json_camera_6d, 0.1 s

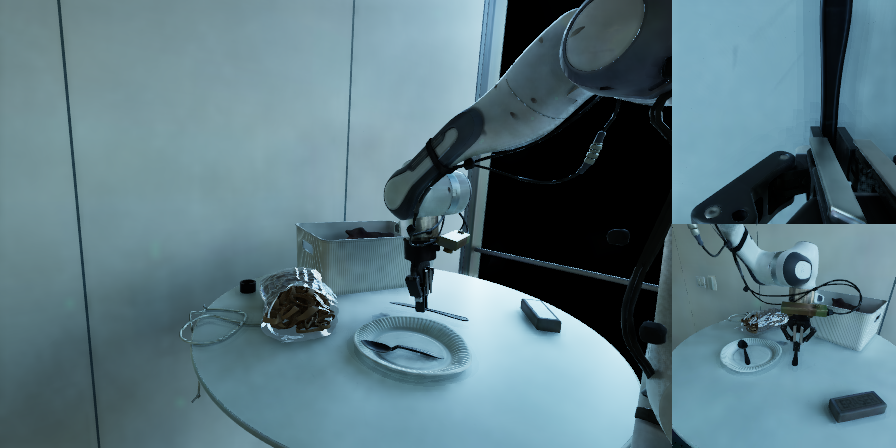R 207 197 805, 5 100 8, -56 9 -83, 14. Camera 343, 4 -99 -16
{"arm": {"position": [0.207, 0.197, 0.805], "rotation": [0.830, 0.005, -0.558, -0.556, 0.089, -0.826], "gripper": 0.014}}

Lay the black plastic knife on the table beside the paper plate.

{"arm": {"position": [0.210, 0.206, 0.815], "rotation": [0.823, 0.014, -0.567, -0.565, 0.112, -0.817], "gripper": 0.000}}
